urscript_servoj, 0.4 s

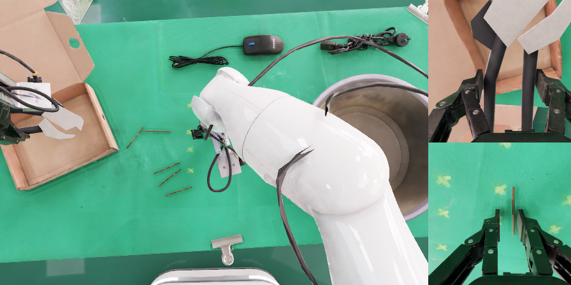R joints -77 100 70 32 -91 -60 -57, 426 -29 14, 6 1 -100, -25 97 -1, 22. L joints -120 51 90 -55 95 86 -22, 430 372 177, 2 4 -100, -99 -12 -2, 64. Camera 252 -20 953, 16 0 -99, -2 -100 0
servoj([-1.3504, 1.7533, 1.2155, 0.5603, -1.5841, -1.0501, -0.9997]) # right
rq_move(199) # right
servoj([-2.0980, 0.8983, 1.5695, -0.9524, 1.6520, 1.4924, -0.3841]) # left
rq_move(90) # left

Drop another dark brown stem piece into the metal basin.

servoj([-1.3556, 1.7636, 1.2172, 0.5546, -1.5831, -1.0494, -1.0016]) # right
rq_move(196) # left
